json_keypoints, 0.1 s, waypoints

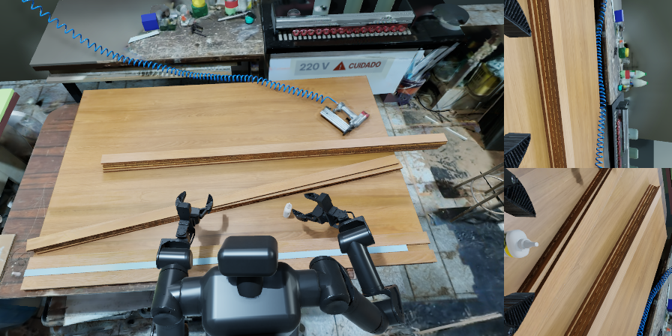R 412 -246 170, 59 60 -54, 73 -69 4, 88. L 471 214 220, 94 -17 -29, -18 -98 0, 105. Camera -108 -2 1424, 50 -3 -87, -6 -100 0
{"right": {"points": [340.7, -317.7, 234.1, 372.8, -208.9, 167.5, 451.2, -282.8, 171.8]}, "left": {"points": [358.3, 234.6, 254.1, 460.2, 152.4, 219.8, 482.7, 275.6, 219.8]}}

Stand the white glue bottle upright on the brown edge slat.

{"right": {"points": [343.2, -328.9, 221.8, 363.7, -219.9, 151.0, 448.1, -286.9, 154.5]}}
